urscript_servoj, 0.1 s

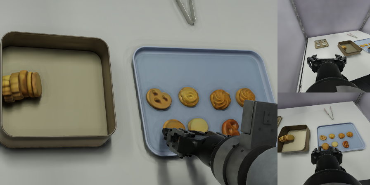R joints -36 39 -49 128 99 -4 79, 347 -148 45, 50 -2 -87, -11 -99 -4, 43. L joints 129 -72 -75 -135 -27 30 30, 299 362 173, 79 -17 -59, -23 -97 -3, 102. Camera 152 197 702, 35 -37 -86, -14 -93 34
servoj([-0.6216, 0.6881, -0.8583, 2.2281, 1.7224, -0.0774, 1.3746]) # right
rq_move(148) # right
servoj([2.2525, -1.2639, -1.3105, -2.3582, -0.4736, 0.5253, 0.5208]) # left
rq_move(0) # left

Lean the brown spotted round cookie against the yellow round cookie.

servoj([-0.5594, 0.6927, -0.7280, 2.3000, 1.9244, -0.0527, 1.4274]) # right
rq_move(156) # right
